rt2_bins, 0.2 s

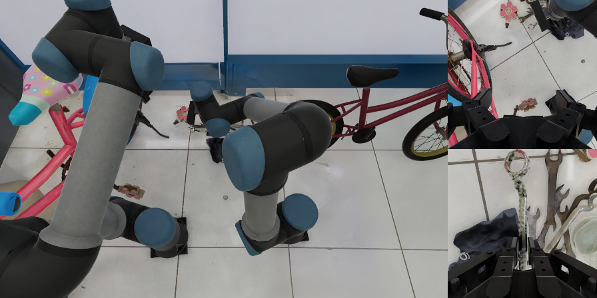R 422 17 80, 6 -11 -99, 97 -21 8, 13. L 333 233 470, 1 0 -100, -64 -76 -1, 85. Camera -178 18 1054, 46 -3 -89, -10 -99 -2

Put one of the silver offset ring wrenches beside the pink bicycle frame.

0 128 128 128 128 128 128 255 128 128 128 128 128 128 0
